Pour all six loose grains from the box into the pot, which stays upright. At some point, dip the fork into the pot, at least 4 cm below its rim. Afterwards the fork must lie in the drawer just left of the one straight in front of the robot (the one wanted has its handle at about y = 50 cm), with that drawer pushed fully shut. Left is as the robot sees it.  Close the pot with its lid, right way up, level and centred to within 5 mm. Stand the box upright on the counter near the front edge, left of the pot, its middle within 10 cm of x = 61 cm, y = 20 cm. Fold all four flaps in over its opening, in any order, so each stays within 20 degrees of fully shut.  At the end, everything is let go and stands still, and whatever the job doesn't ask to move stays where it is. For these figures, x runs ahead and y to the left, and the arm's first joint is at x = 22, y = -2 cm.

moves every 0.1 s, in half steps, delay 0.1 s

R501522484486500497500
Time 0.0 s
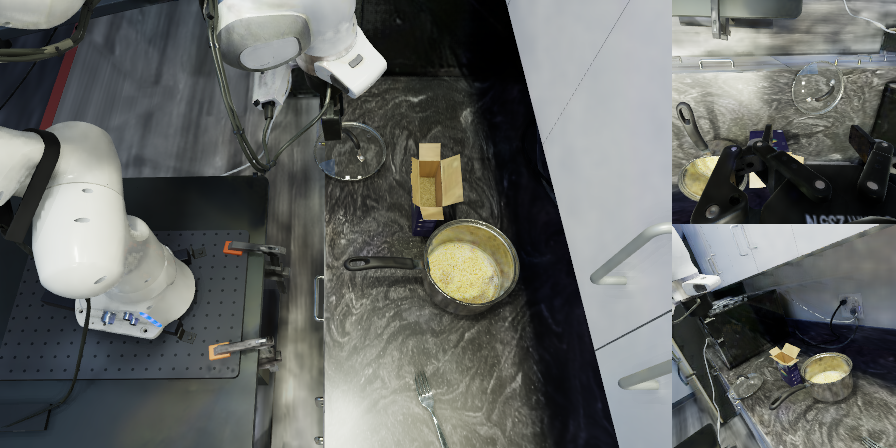C562 R496665391507598518501482598087e388564333

R501546470472498495500
R505582446452498492500
R507608432439498487500
R507624432431494485500
R505630440431488483500
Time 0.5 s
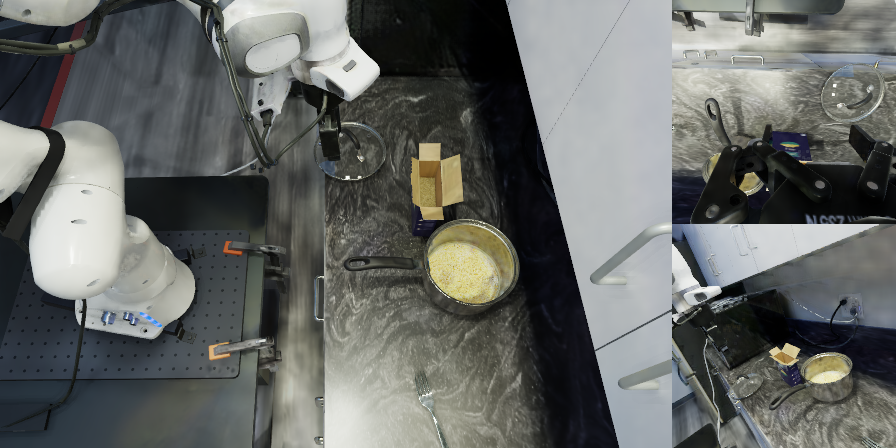C562 R496677383511599494498506600087e391564338

R500626464439480483500
R495620486447474485500
R488612509457468486500
R485608529463462488500
R477604553472456491500
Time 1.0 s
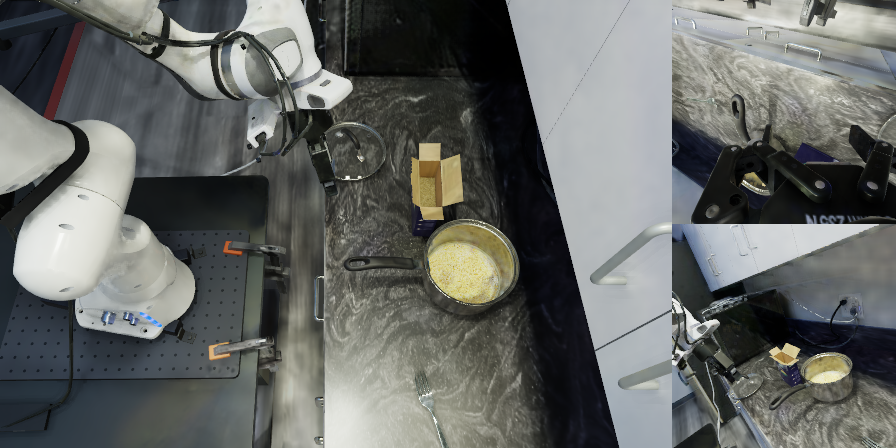C562 R493699376527586457485547587087e408563348

R473600569476452495500
R465594600484444499500
R460594624490436503500
R450588652498428508500
R442582665501422510500
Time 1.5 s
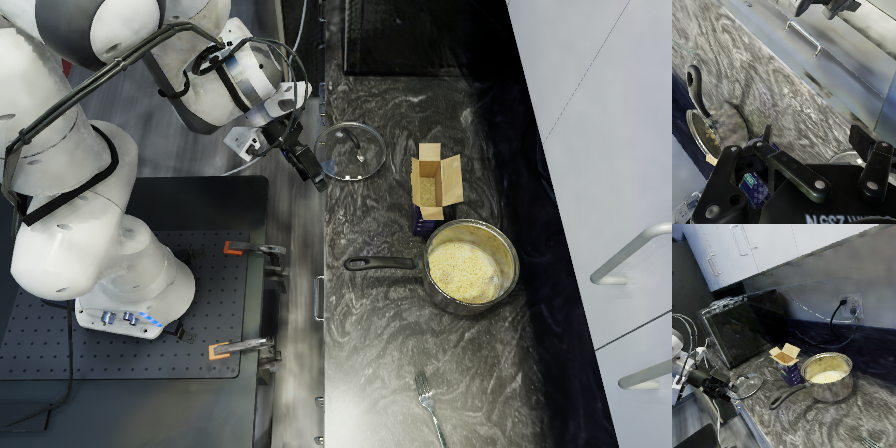C562 R486716389547578460456560567087e436567349

R441574669503420510500
R441570669505418510500
R443568669505418510500
R443570669503416510500
R453582670503422512500
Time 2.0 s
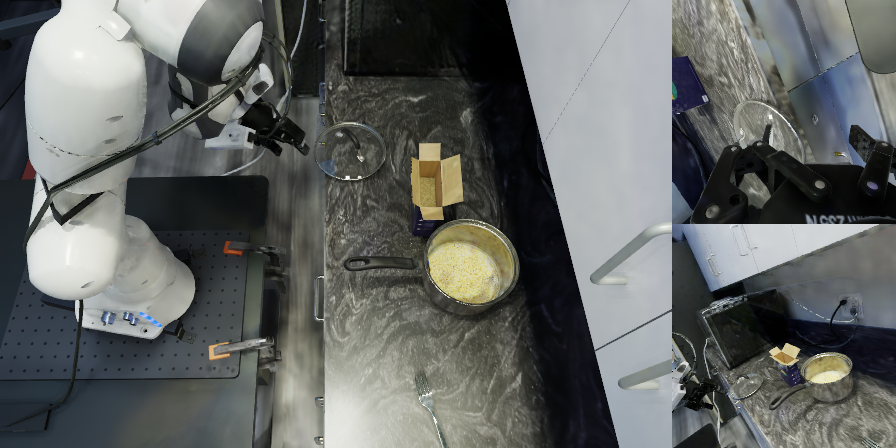C562 R473728419557582492425555536087e454579357

R462596668503428512500
R482618657501446510500
R499636650500460508500
R509642633498474508500
R518642619498482506500
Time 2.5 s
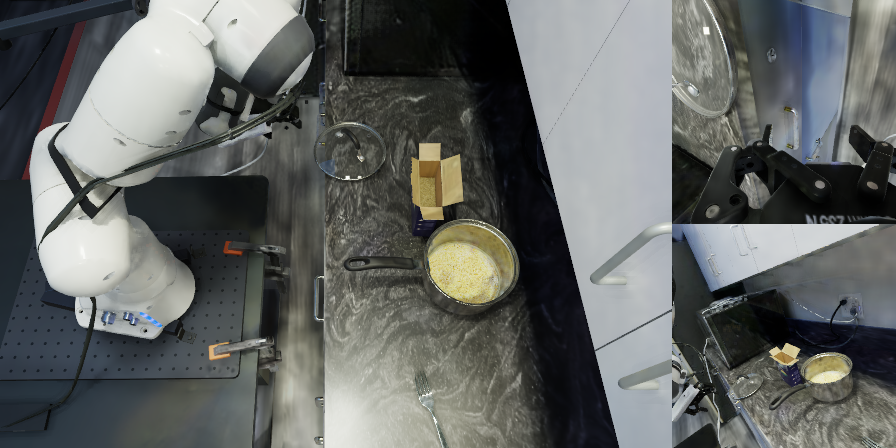C562 R467743446552584515414551506087e466596370

R519618593498490504500
R518592575500492502500
R515558551
R512530535
R513510523
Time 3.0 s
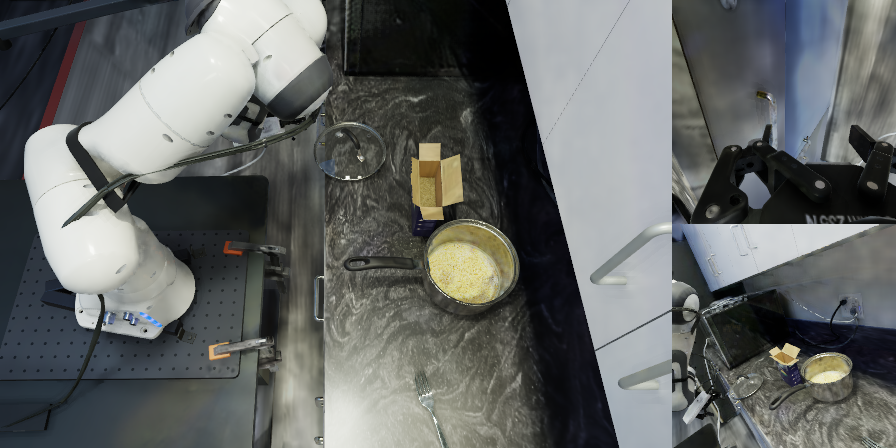C562 R468762460548586517413549501087e472615380

R511502517
R511498515
R507500510
R504500506
hold
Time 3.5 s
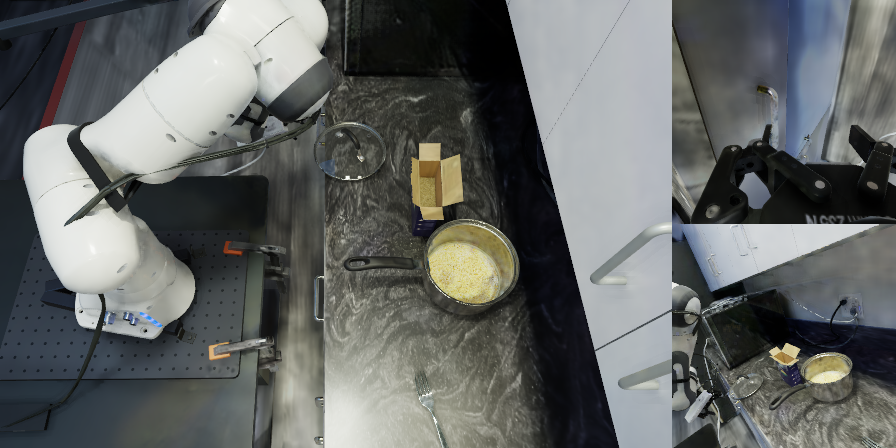C562 R470762462549585518413550500087e472617381

hold
hold
hold
R518514503
R536528510
R547542514
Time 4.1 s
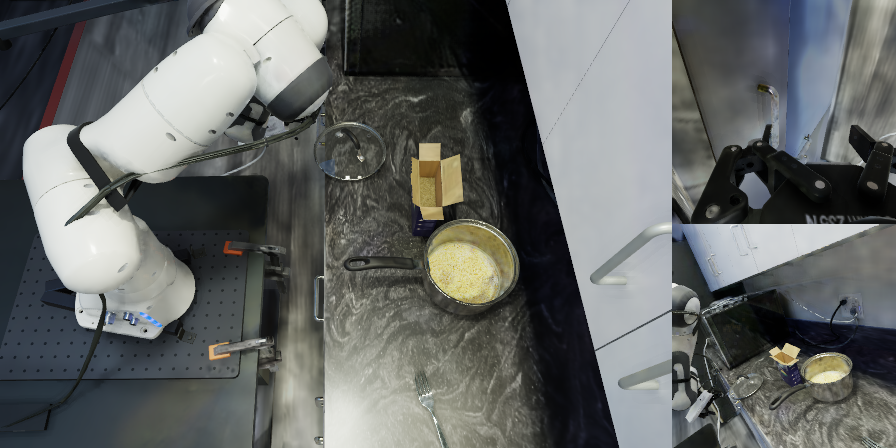C562 R471763462549585518413550499087e472618382

R549554516
R535560516
R523562517
R511560517
R507556516
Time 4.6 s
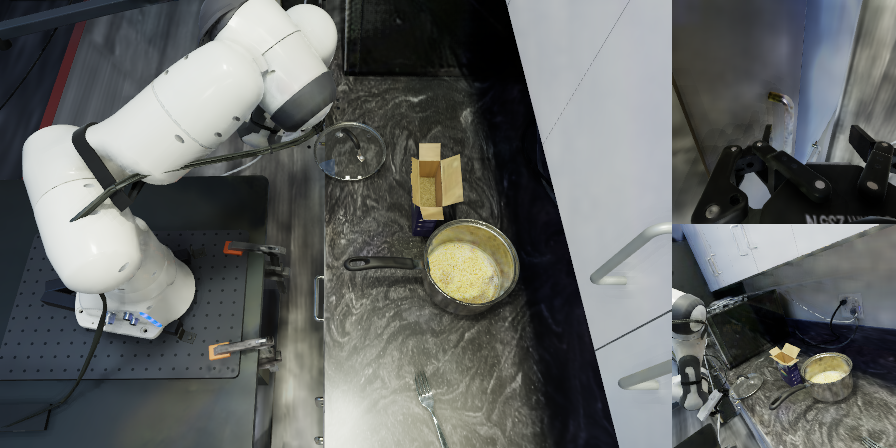C562 R479770463549585518414550499087e473624382

R475540513502500504500
R445526511504500506500
R416514508508498508500
R389506509511498511500
R362506505511498513500
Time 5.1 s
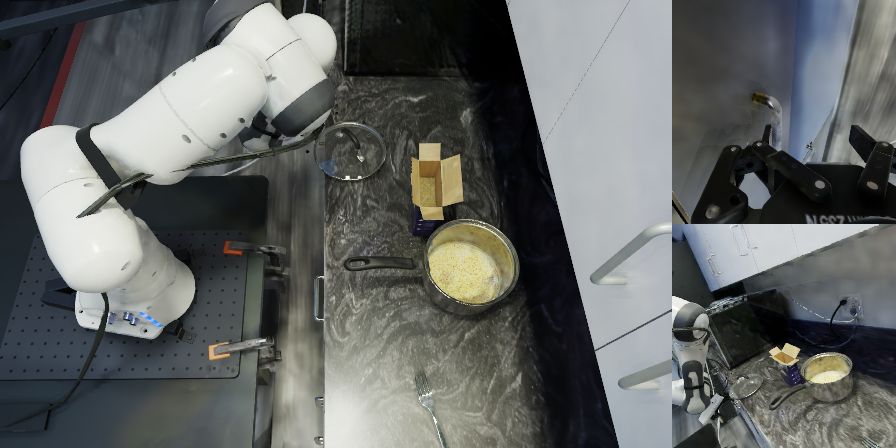C562 R477775465548585520413550499087e473628385

R344506502511496515500
R334504502513496515500
R336504500513496515500
R340504496513498515500
R348502494511498515500
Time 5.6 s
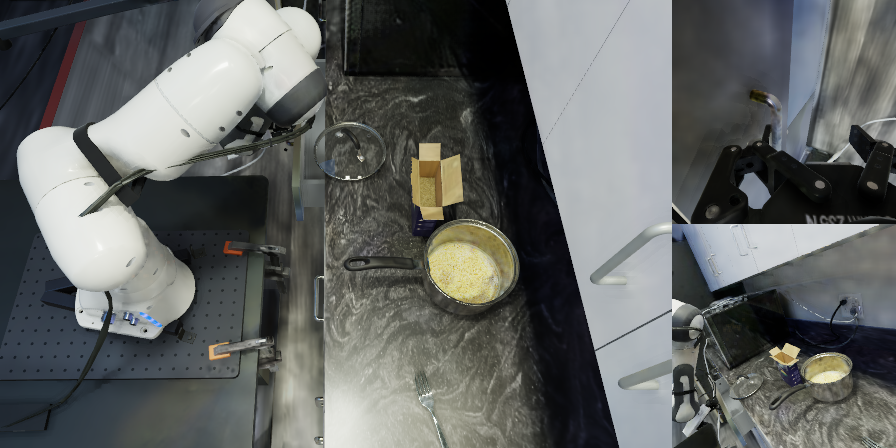C562 R455775467542586528410544498087e469628389

R360502495511500513500
R368504493511500513500
R392504495509502510500
R414504494508502508500
R442504493504504506500
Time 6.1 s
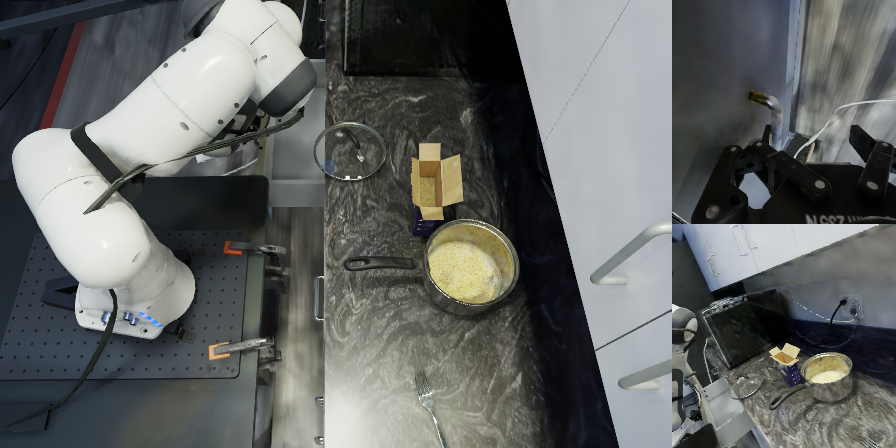C562 R433775467536587535408539497087e465628393

R464504492504506504500
R478502491502506502500
R484502491502506502500
R484500491502506502500
R484500491502506502500
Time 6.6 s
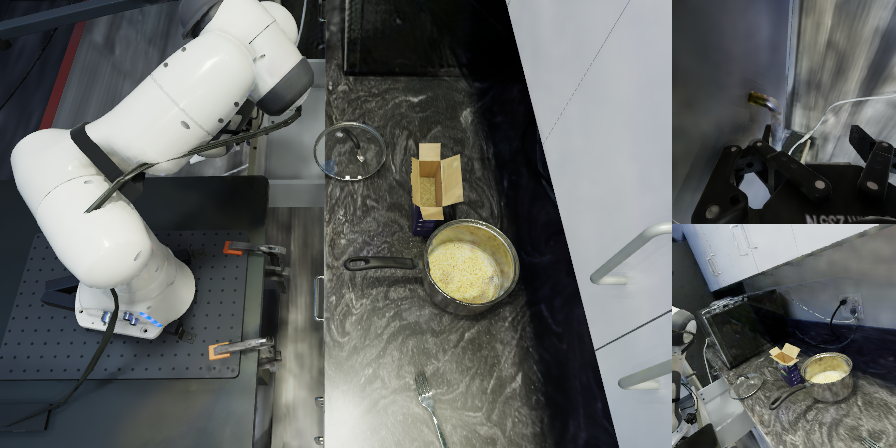C562 R430775467535587535408538497087e464629394

R484500491
R484500491
R487500489
R493500490
R498502492
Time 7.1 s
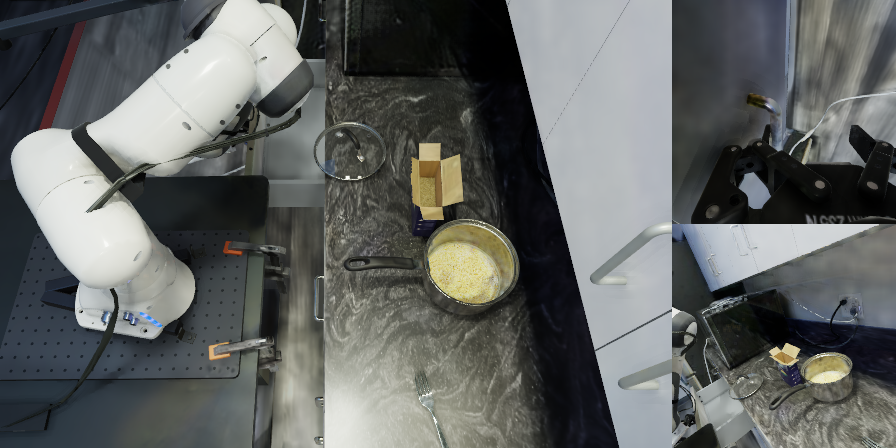C562 R428775467535587536407538500087e464630394

R504502494
R506500500
R506500502
R506500502
R506500502
R506500502
R506500502
R506500502
R506500502
R506500502
R494472492
R483446481
R463412470503500514486
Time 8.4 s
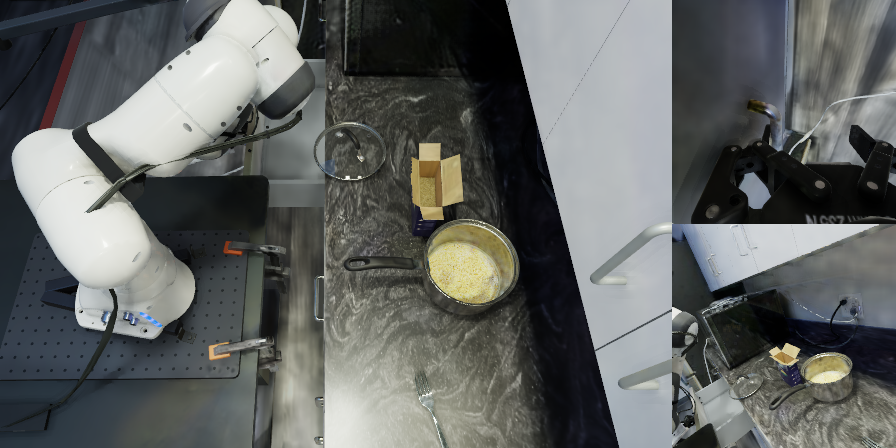C562 R427775466534587535407537500087e466628392

R448384463507500528486
R444370455508502538474
R447368447508502542483
R487382435503506528481
R522398429499508516488
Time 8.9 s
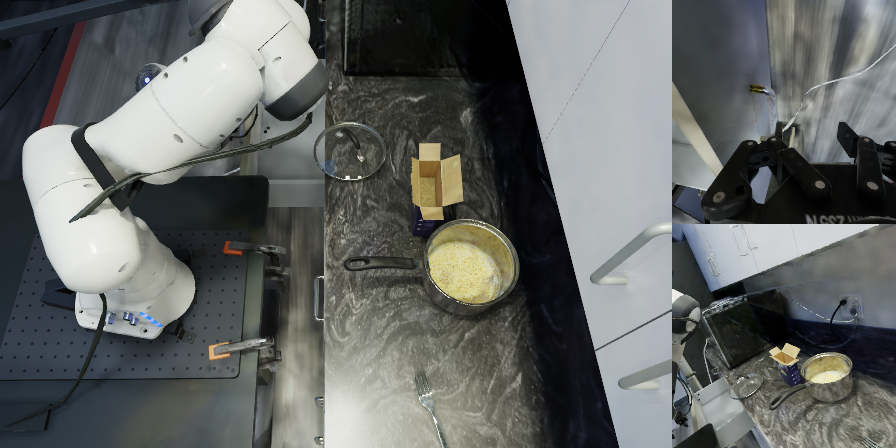C562 R419759461516591539401517502061e471618382

R564404415494512500500
R591402404491514488500
R613396394489514479500
R626390386487514475500
R632386380487514473500
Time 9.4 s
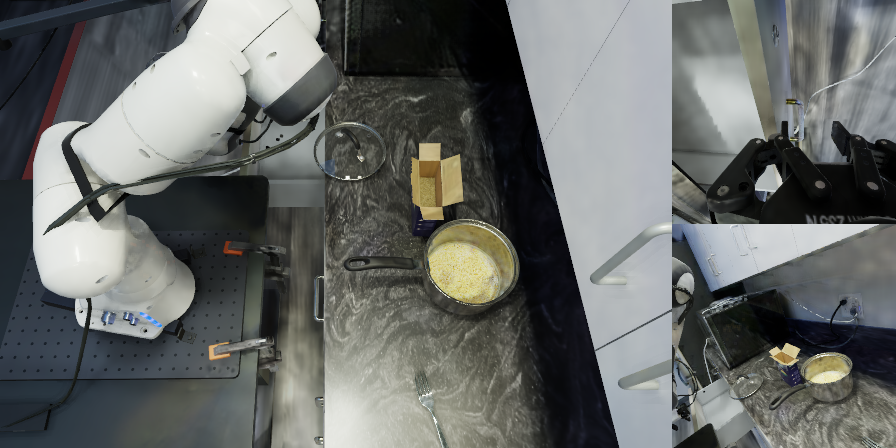C562 R431744447516593534402513511054e471601366

R636386379485514471500
R636386377483512471500
R636386377484512469500
R636386377484512469495
R636386377484514467495
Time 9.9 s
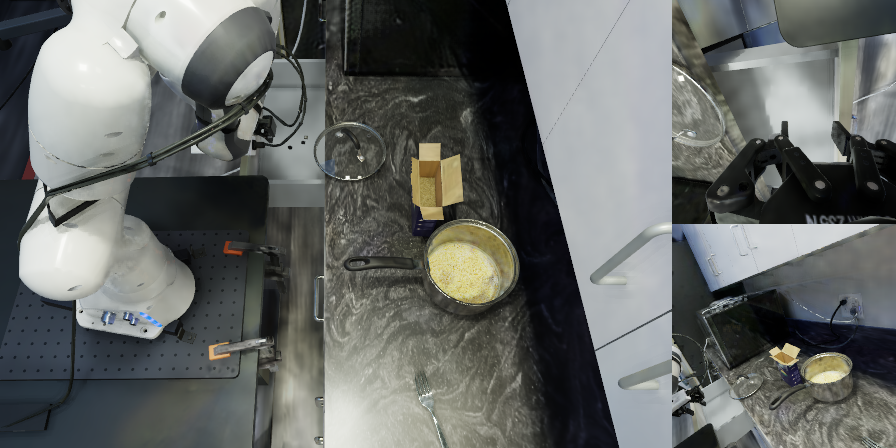C562 R457726426529593523405524521052e450575350

R636386377482514467500
R634386379482514467500
R634386381482514467500
R634386381484514467500
R632388380484514469500
